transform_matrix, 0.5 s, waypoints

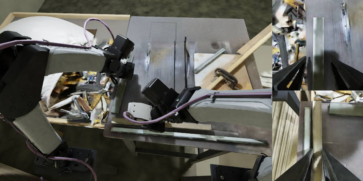R 155 37 34, -2 49 -87, 100 3 -1, 22. L 375 152 39, 47 -2 -88, -6 -100 -2, 58. Camera -29 12 619, 47 11 -87, 12 -99 -6
right matrix: -0.022 1.000 -0.019 0.155 0.872 0.028 0.489 0.037 0.489 -0.006 -0.872 0.034; gripper: 0.022
left matrix: 0.878 -0.065 0.475 0.375 -0.065 -0.998 -0.016 0.152 0.475 -0.016 -0.880 0.039; gripper: 0.058

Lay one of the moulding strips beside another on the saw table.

right matrix: -0.018 1.000 -0.012 0.156 0.876 0.021 0.482 0.039 0.482 -0.002 -0.876 0.019; gripper: 0.009
left matrix: 0.876 -0.073 0.478 0.374 -0.065 -0.997 -0.033 0.151 0.479 -0.002 -0.878 0.017
